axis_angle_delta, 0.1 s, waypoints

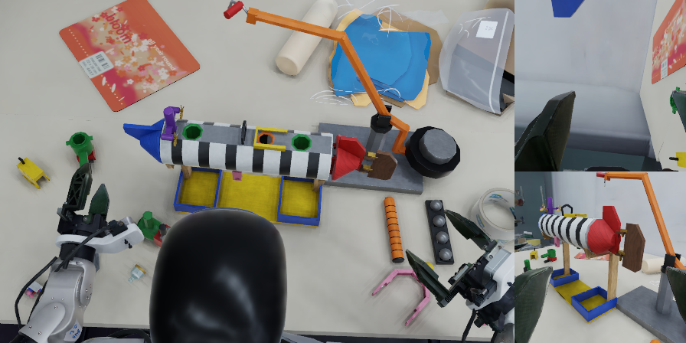R 207 -258 191, 68 70 21, 71 -70 0, 81. L 303 230 154, 100 -5 8, 8 -6 -100, 71. Camera -101 -28 893, 50 1 -87, 3 -100 0

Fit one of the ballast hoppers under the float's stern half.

right position: 0.0 0.0 0.0; rotation: -0.99 0.15 0.02 0.7; gripper: 8.2
left position: -0.6 0.1 -0.8; rotation: -0.83 0.55 0.10 7.7; gripper: 7.2
